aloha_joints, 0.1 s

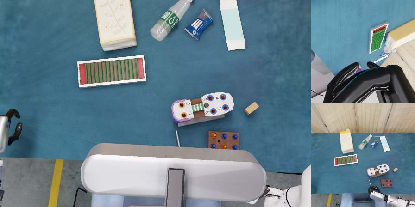R joints 39 -89 -19 -89 -113 71 -86, 252 -93 92, 53 11 -84, -10 99 7, 33, tips -23 101 115, -42 127 138, -43 79 92, -54 79 74, -68 84 61. L joints -11 -69 8 -91 79 95 7, 320 420 187, 42 -61 -67, 88 9 47, 13, tips 28 98 113, 53 113 132, 49 78 87, 63 78 74, 72 83 55. Camera 209 1 1117, 19 1 -98, 3 -100 0
[-0.195, -1.208, 0.148, -1.580, 1.375, 1.657, 0.129, 0.14, 0.028, 0.098, 0.113, 0.053, 0.113, 0.132, 0.049, 0.078, 0.087, 0.063, 0.078, 0.074, 0.072, 0.083, 0.055, 0.678, -1.558, -0.331, -1.556, -1.976, 1.245, -1.502, 0.32, -0.023, 0.101, 0.115, -0.042, 0.127, 0.138, -0.043, 0.079, 0.092, -0.054, 0.079, 0.074, -0.068, 0.084, 0.061]

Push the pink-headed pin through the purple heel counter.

[-0.195, -1.208, 0.148, -1.580, 1.375, 1.657, 0.129, 0.18, 0.028, 0.099, 0.113, 0.053, 0.113, 0.132, 0.049, 0.078, 0.087, 0.063, 0.078, 0.074, 0.072, 0.083, 0.055, 0.671, -1.613, -0.349, -1.471, -2.005, 1.245, -1.512, 0.30, -0.023, 0.101, 0.115, -0.042, 0.127, 0.138, -0.043, 0.079, 0.092, -0.054, 0.079, 0.074, -0.068, 0.084, 0.061]
